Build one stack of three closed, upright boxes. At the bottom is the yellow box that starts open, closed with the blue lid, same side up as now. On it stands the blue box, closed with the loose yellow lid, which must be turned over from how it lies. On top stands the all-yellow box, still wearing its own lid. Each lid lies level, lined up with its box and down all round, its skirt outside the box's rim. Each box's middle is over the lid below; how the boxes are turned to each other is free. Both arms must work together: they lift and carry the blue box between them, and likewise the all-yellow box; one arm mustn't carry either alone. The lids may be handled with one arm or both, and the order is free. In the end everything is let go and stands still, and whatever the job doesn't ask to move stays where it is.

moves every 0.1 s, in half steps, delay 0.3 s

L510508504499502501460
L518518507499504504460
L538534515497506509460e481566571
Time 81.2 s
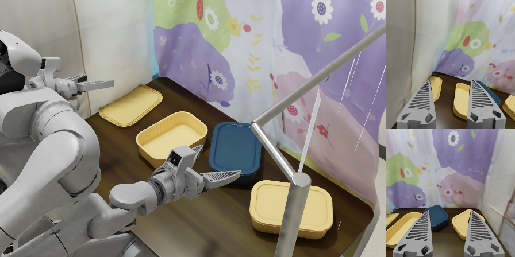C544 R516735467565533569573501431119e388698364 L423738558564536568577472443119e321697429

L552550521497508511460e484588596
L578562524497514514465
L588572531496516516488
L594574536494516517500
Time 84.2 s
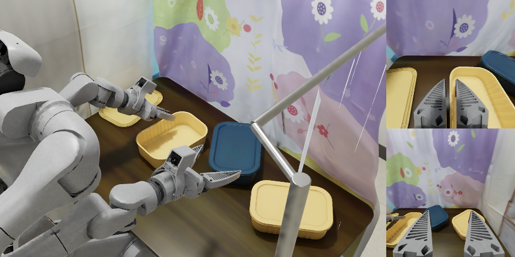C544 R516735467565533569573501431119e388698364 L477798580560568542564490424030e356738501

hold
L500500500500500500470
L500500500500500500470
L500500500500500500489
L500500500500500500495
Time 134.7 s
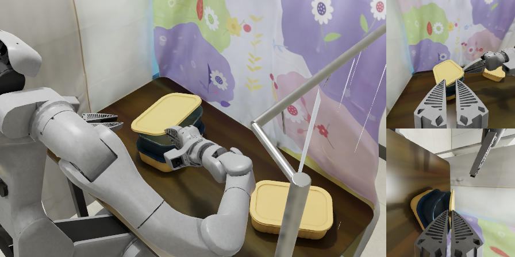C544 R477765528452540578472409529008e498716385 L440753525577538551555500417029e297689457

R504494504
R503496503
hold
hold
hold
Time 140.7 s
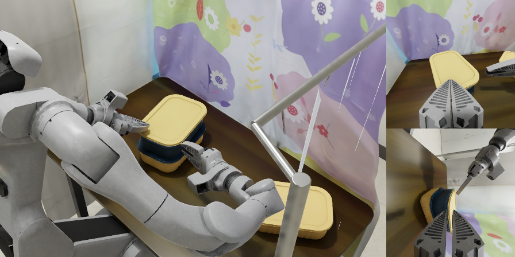C544 R490774520444523580485403518015e499719395 L460774541563562548560500420000e332731469

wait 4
L500502500
L500504500
L500506500
L500506500
L500504500
L500504500
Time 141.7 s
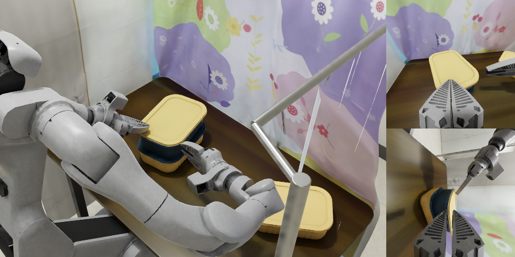C544 R490774520444523580485403518015e499719395 L460774541563562547560500420000e332731470

L500506500
L500506500
L500506500
L500504500
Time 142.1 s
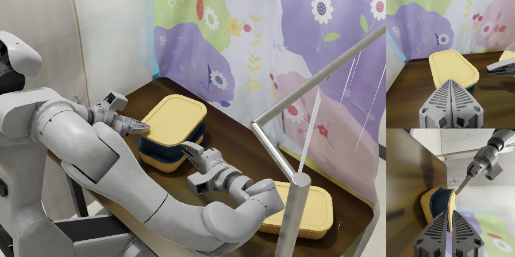C544 R490774520444523580485403518015e499719395 L460775541563562547560500420000e331730469

L500506500
L500506500
L500500500
L500500500
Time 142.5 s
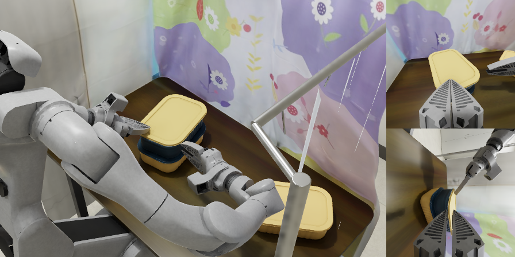C544 R490774520444523580485403518015e499719395 L460776541563561547560500420000e331730469

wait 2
L497500497
L494500492
L493500490
L493500490
L494496492
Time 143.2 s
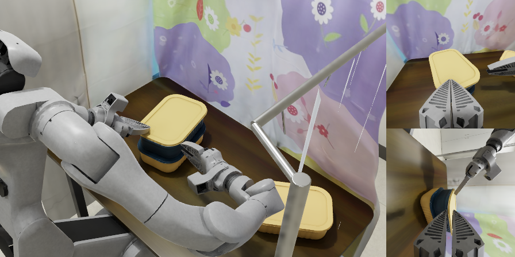C544 R490774520444523580485403518015e499719395 L460776541563561547560500420000e331730469

L494496492
L494496492
L494496492
L496498496
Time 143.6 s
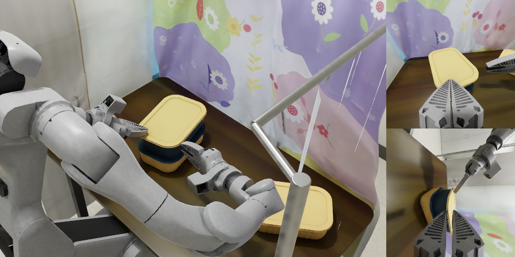C544 R490774520444523580485403518015e499719395 L459777539563562547560500420000e329729468

hold
L493480493
L487462485
L477450472
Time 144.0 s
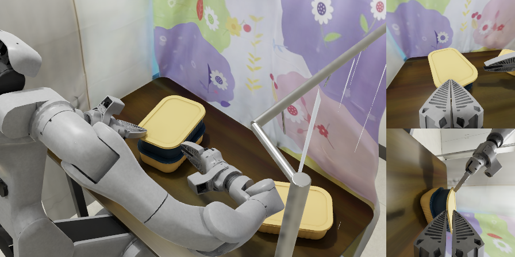C544 R490774520444523580485403518015e499719395 L458777537563562547560499420000e328728467

L470446465
L479466479
L489490494
L496498501
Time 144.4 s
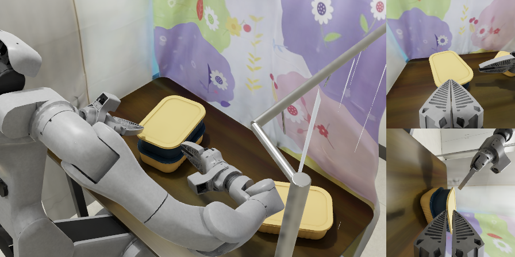C544 R490774520444523580485403518015e499719395 L456771534564561547560499420000e326727465

L497498503
L499496504
L499496504
hold
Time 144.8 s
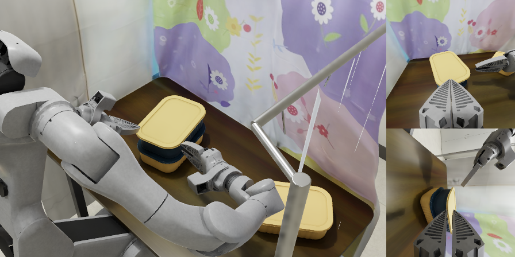C544 R490774520444523580485403518015e499719395 L454767531563562546560499420000e324725464

hold
hold
R507500499499506504515
R513502496499512510515
R528504489497524520509
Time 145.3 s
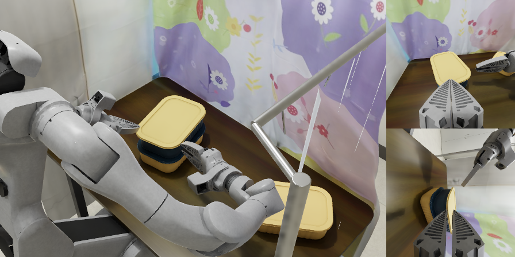C544 R490774520444523580485403518015e499719395 L453767531563562547560500420000e324725464

R541508484497534528500
R552518473495544537500
R556520469493552541500
R556526463490554544500
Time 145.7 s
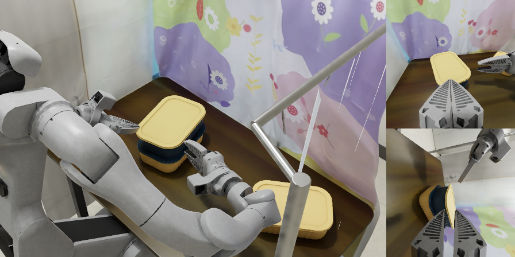C544 R493773519452518586498402520029e496720390 L453767531563562547560500420000e324725464

R551530460492552545500
R552530462492552545500
R554528463492554545500
R552526462492554545500
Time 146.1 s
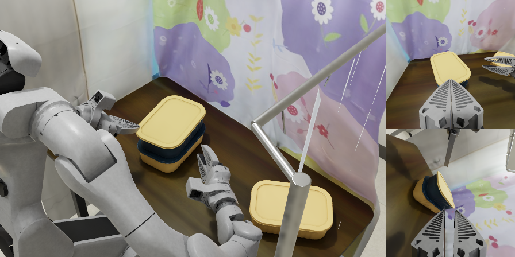C544 R506774514481510598535408516029e487721375 L453767531563562547560500420000e324725464

R549528462492552545500
R548526463492552545500
R549524464492552545500e452496464
R551522466493552547500e450504476
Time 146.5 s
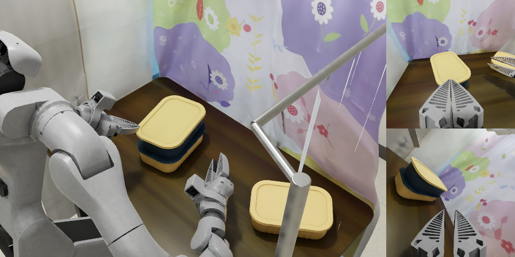C544 R519777508516513598566425499029e477719362 L453767531563562547560500420000e324725464

R546524464492552548500
R548520466493552547500
R549516470495552545500
R542514474495546540500
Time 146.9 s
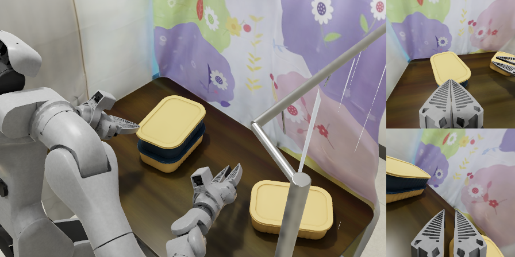C544 R532781501545527585582449473029e469718357 L453767531563562547560500420000e324725464

R538506481496540533500
R532498490497528523500
R523496497499518516500
R513494501501510507500e489518523
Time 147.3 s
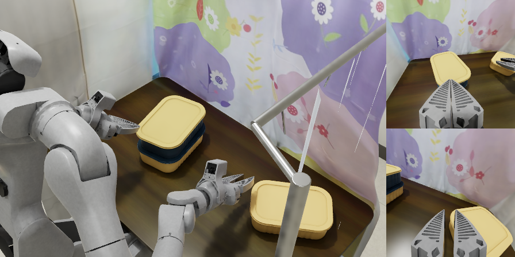C544 R541785494560547565580472446029e463723360 L453767531563562547560500420000e324725464

R507492504e489510511
R503494503
hold
hold
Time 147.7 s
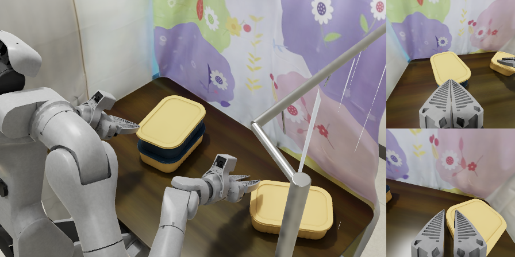C544 R545785492562553557575480437029e461728366 L453767531563562547560500420000e324725464

hold
R506506506
R507514510
R514528517
R520534525
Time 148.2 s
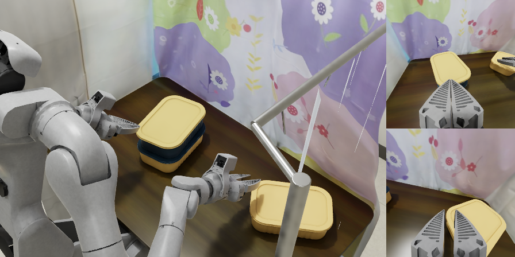C544 R545785493563553557575480437029e461729367 L453767531563562547560500420000e324725464

R517528520
R513518513
R506514508
R503512506
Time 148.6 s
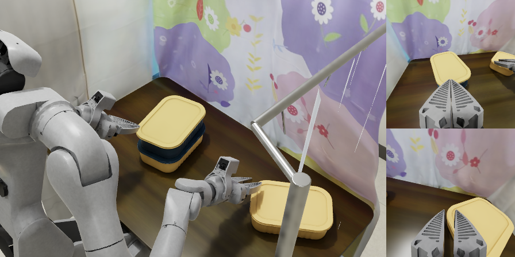C544 R547791495562554557575479437029e461730370 L453767531563562547560500420000e324725464

R501508504
R501506504
R501504504
R500502503
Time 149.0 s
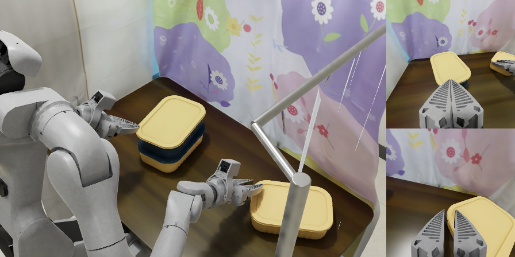C544 R548795496563553557575479437029e461731372 L453767531563562547560500420000e324725464

R499502501500498500491
R499502501500498500491
R497502503500500500494
R499504501
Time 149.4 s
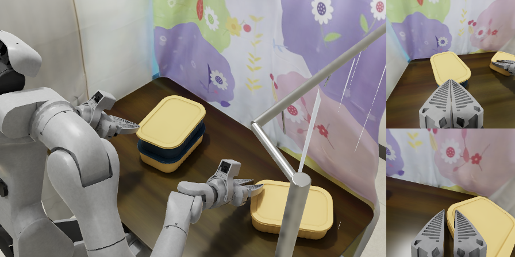C544 R549795496563553557575479437028e461731372 L453767531563562547560500420000e324725464

hold
hold
R499502499499500501491
R499502499499500501491
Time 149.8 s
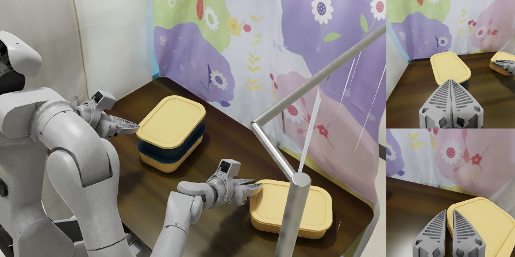C544 R549795497563552557575479437021e461731372 L453767531563562547560500420000e324725464

R499504499499500501493
hold
hold
hold
R499504499500500500484
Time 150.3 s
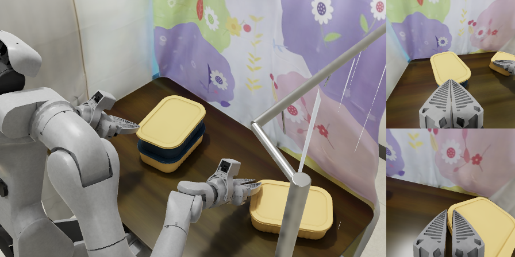C544 R548795497563553557575479437016e461731372 L453767531563562547560500420000e324725464

hold
R499504499
hold
R499502499
R499504499
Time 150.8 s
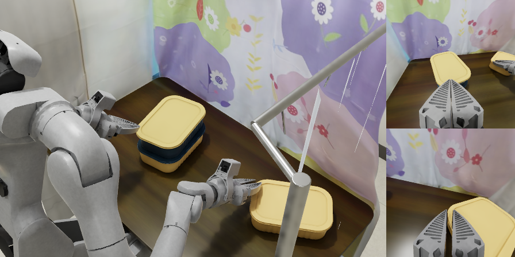C544 R549795497563552558575479437016e461731372 L453767531563562547560500420000e324725464

R499504499
R499502499
R497502497
R497504497
R499502499
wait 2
R503490494507500513490
R506476491516500524490
R496482484510490515490
R483498480501480504490
R481502476500476500490
R486500475500476500490
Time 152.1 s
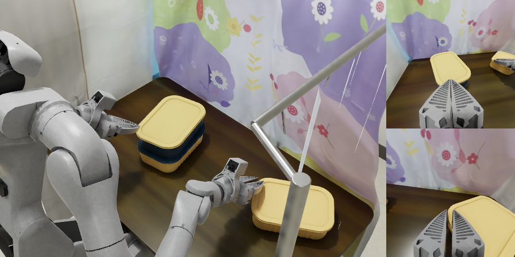C544 R550792497559554560576489436016e462730371 L453767531563562547560500420000e324725464

R489502472499478499490
R490502473499478499490
R490502473500478500490
R493500473500478500490
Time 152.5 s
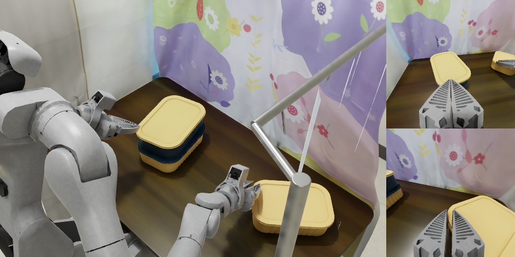C544 R546792493546555570586492450015e466723361 L453767531563562547560500420000e324725464

R494500472499478499490
R494500472500476497490
R496500473500476497490
R498500473499478499490
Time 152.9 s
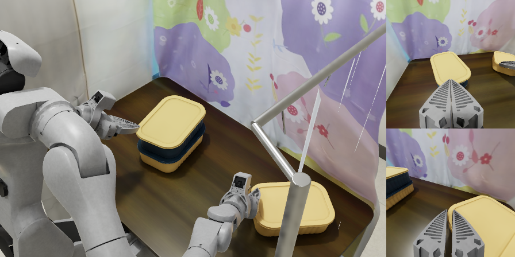C544 R544792488534555577593492464015e470716356 L453767531563562547560500420000e324725464

R498502484497486492490
R497508494498496484490
R493510501500500483490e480510497
R490506504500500486490
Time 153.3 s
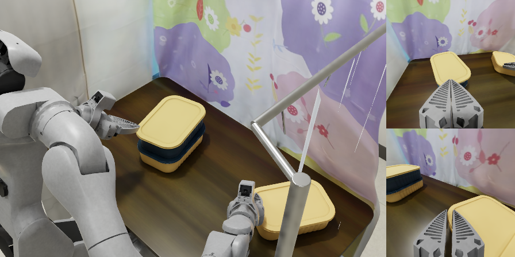C544 R543792483523555580597491479015e473712353 L453767531563562547560500420000e324725464

R493502504500500492517
R496500501500500497517
R496500501500498500515
hold
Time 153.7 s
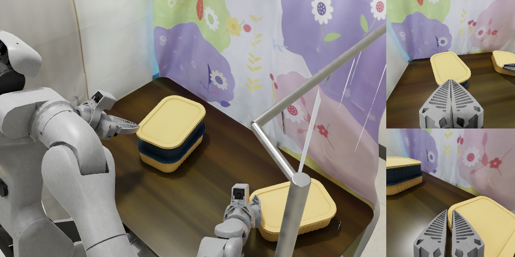C544 R543794483527553580596481480015e471713353 L453767531563562547560500420000e324725464

hold
hold
hold
R499488501
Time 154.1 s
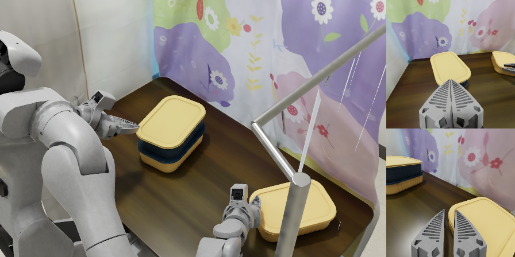C544 R542795483528553580596480480029e471712352 L453767531563562547560500420000e324725464

R500480500
R499466499
R499458496
R496474496
R494500494
R497506494
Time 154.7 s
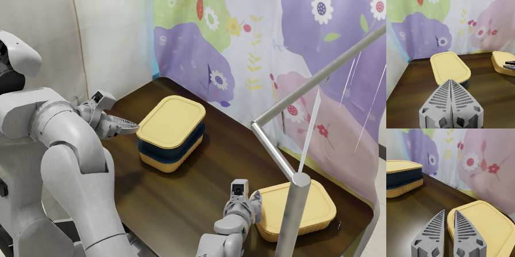C544 R542790484527552581596480480029e472711351 L453767531563562547560500420000e324725464

R501504496
R501504496
R503502497
hold
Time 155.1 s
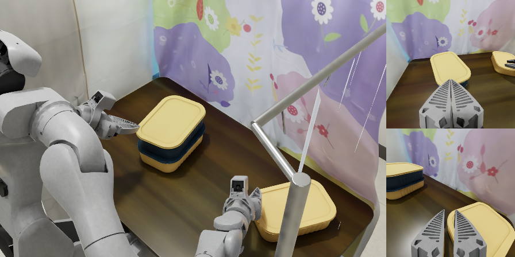C544 R542786484527553581596480481029e472708350 L453767531563562547560500420000e324725464

hold
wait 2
R501498496501502499471 L511502494501506499540
R503496491501504499471 L524502487503510497540
R503492483506508500489 L548504477506518497540
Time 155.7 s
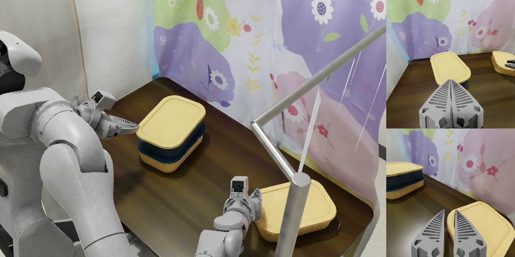C544 R542787483527553580596480481029e472708350 L453767531563562547560500420000e324725464

R506488477508510500500 L568506466508526494540
R505492469511512500500 L590508457511534491531
R508492463511514500500 L603514450514540491515
R514494449514520500500 L609518450514542491500
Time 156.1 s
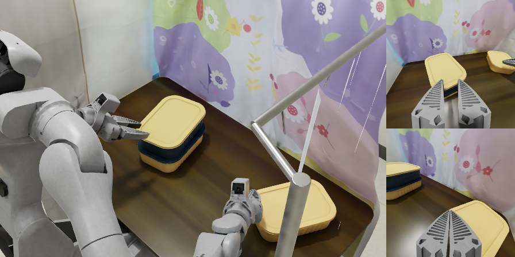C544 R544786480531551580595480476000e470708348 L460767528568559543553501415052e324726469

R517494441517522500500 L609522453514542491500
R518498433518524501500 L609526453514540491500
R522498432518526501500 L607530454514540491500
R522504432518528501500 L607530457515540490500
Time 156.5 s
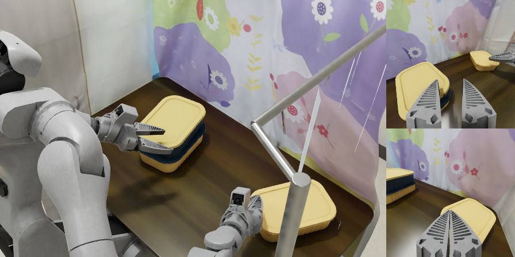C544 R546783474539545580592482465000e463708345 L477769519580553529531505405074e327729483

R522508432518526498500 L607528460515540490500
R518514436518524498500 L606532461515540490500
R519514440517524500500e442534527 L606532464515538490500
R518512453517522500500e452532531 L604538465515538490500
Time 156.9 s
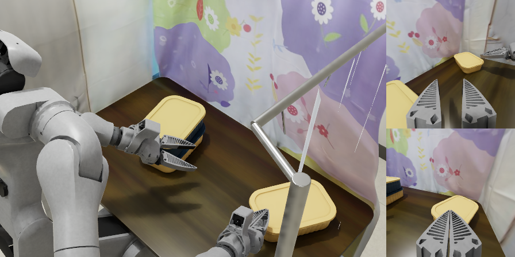C544 R551783459555534576583489446000e449712345 L501777505589545506500514401074e341733502

R515510459516518498500 L604538465514538491500
R513508470513512499500 L592534473511532491500
R511506477510510499500 L580526478511526491500
R507504487507508499500 L556518483508518494500
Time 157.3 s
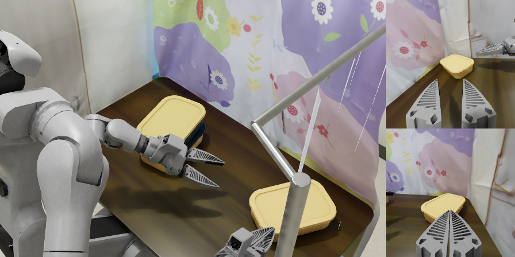C544 R554787447566527570573496432000e439717349 L521786495590541485473523406074e359734514

R504502493506506500500 L540510488504512496500
L520504494503506497500
R500496506 L508500497
R499496507
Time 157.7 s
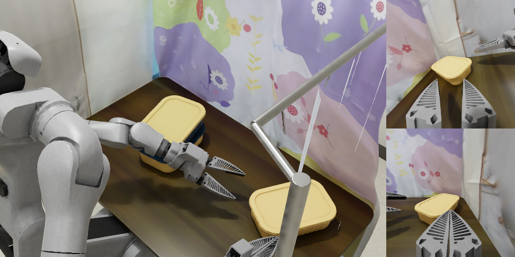C544 R556790441571523566568499427000e436720352 L534791490588538473460530413074e376732520

R500496506
R500496506
R500496506
R499496504
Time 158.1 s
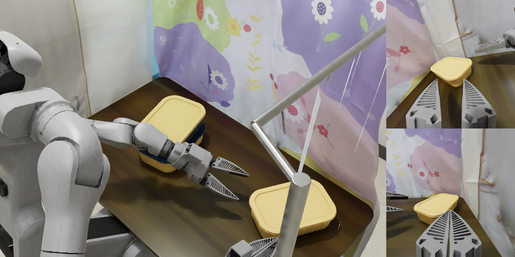C544 R556790441572523566568500426000e435720353 L536791490588538471459531414074e379731520

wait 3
R507512507 L506510497
R513526513 L513520496
R527544521 L525536494
R534554528 L535548493
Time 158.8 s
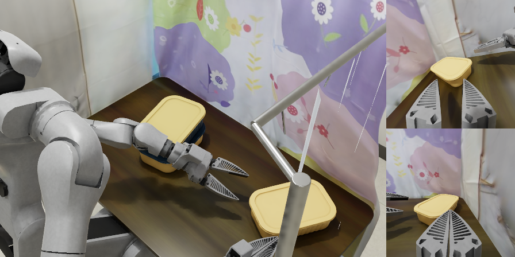C544 R557789441572522566568500426000e436720353 L536792490588538471459531415074e379731520

R536544529 L538546490
R531528528 L537536491
R524514524 L531520491
R520508523 L525508491
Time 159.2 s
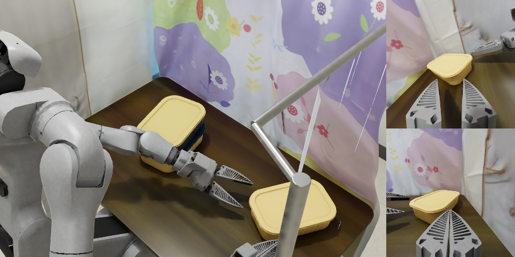C544 R560798445571523566568500427000e439727361 L539799488588538471458531415074e386731519

R513504521 L523502491
R507504521 L520502491
R500506523 L517500489
R496506521 L514500486
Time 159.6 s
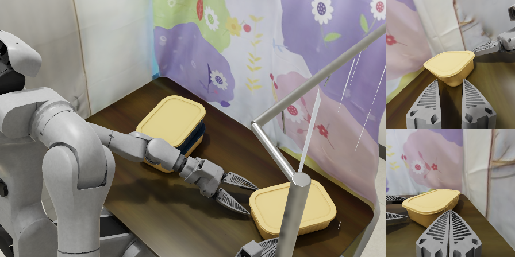C544 R565802450572522566568500426000e443731368 L546805486588538471458531415074e397728516

R493504521 L511498483
R493502524 L510498482
R490504524 L506498480
R489502526 L504496476
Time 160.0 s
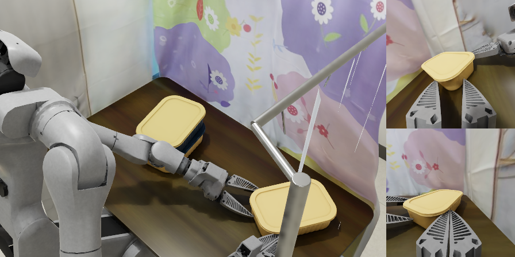C544 R565803454572522566567500426000e444732370 L548806484588538472459531414074e402726514

R486502523500494500500 L501498476
R485502521500494500500 L500496477
R483504523499494501500 L498496476
R483504523499494501500 L498496476
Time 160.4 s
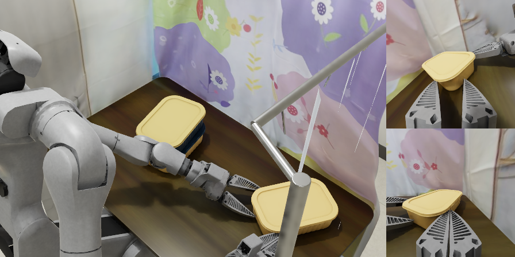C544 R566803454574522564566500424000e443733371 L550806485589538474461532414076e403726513

R483502520500492500500 L498496476
R482502518500492500500 L497496475497506500500
R483504520500494500500 L497496475497506500500
R483504520499494501500 L497496475
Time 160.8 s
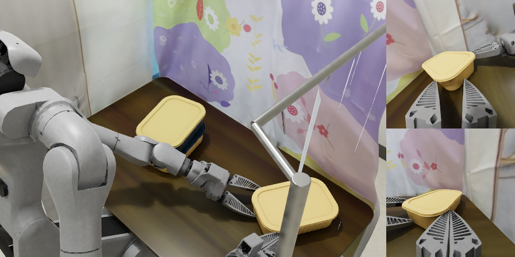C544 R567803455574522564565500424000e444733371 L550806485589538474461532414077e403726513

R483504520499494501500 L497496475
R483502520500494500500 L497496475
R482502518500494500500 L497496475
R482504518500494500500 L498496473
